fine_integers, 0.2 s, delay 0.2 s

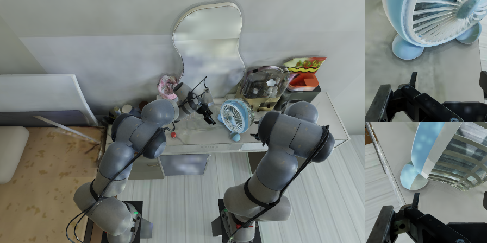R 469 -455 255, 39 61 -69, 89 -43 13, 87. L 545 -217 259, -14 -63 -76, -96 -9 26, 87. Camera -122 -17 1369, 51 0 -86, -2 -100 -1
46898,-45517,25468,-21814,-14596,-10394,8723,54479,-21742,25924,19041,-15872,4168,8667

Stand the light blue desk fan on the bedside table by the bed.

48588,-45598,22873,-19492,-16660,-8922,8776,56098,-26317,23415,19078,-15789,4257,8687
